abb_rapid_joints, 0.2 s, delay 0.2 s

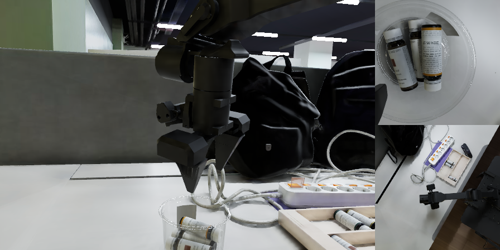R joints 34 138 132 -75 9 -10, 432 257 134, 22 -4 -98, 66 -73 18, 86. Camera 38 377 261, 97 -21 -11, -21 -98 3
MoveAbsJ [33.8,137.6,132.1,-75.3,9.0,-9.6], vmax, fine, tool0;
g_MoveTo 86.0;

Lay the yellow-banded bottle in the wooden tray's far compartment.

MoveAbsJ [33.8,140.7,132.7,-74.6,8.8,-9.6], vmax, fine, tool0;
g_MoveTo 31.3;
